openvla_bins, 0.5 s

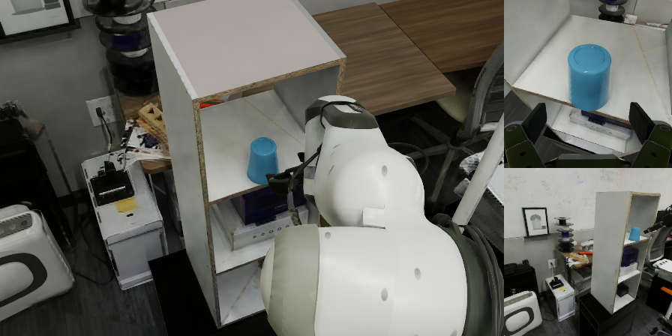R 67 -1 1159, -52 -6 85, 76 -49 43, 88. Camera 942, 0 -66 -75

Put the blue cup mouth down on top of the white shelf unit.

110 118 144 140 117 131 255
